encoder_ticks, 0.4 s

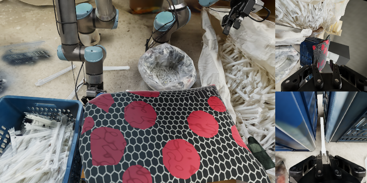R joints 95 -68 130 -182 -91 -178, 549 -55 28, 50 3 -87, 7 -100 0, 18. L joints 139 -114 129 -151 -149 -249, 318 462 423, 89 -29 -36, 42 22 88, 49. Camera 924 147 842, -55 -1 -84, -11 99 6
3134,1275,3524,-20,1015,19,18,3628,754,3515,334,352,-790,49

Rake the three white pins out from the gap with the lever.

3118,1265,3547,-31,1050,-42,0,3628,754,3515,334,352,-790,49
